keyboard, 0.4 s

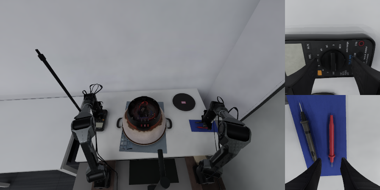R 423 830 428, 0 100 0, -14 0 -99, 30. L -354 832 516, 0 100 1, 3 -1 100, 54. Camera 891, -2 76 65, 100 2 0

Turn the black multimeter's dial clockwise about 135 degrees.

L> a1 f6
